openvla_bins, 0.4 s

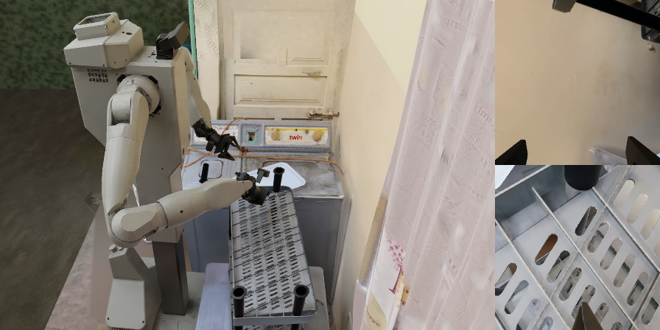R 55 139 1826, 34 34 88, 84 30 -45, 0. L -58 -55 2144, 74 54 -41, -36 82 43, 64. Camera 1704, 0 -83 -56

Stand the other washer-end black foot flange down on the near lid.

139 129 131 127 128 129 0 154 139 102 150 174 99 182
